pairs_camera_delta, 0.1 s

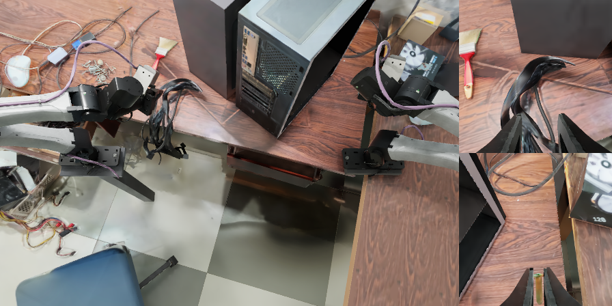R 431 -207 879, 23 -48 85, 96 28 -10, 7. L -227 -193 910, 44 -43 79, 83 53 -17, 26. Camera 979, -1 -30 -95

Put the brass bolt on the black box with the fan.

R: position x=+17 y=-38 z=+8 rotation rx=+0.2 ry=-0.9 rz=+0.4 grip=-4 | L: rotation rx=+0.0 ry=+0.1 rz=+0.0 grip=+1
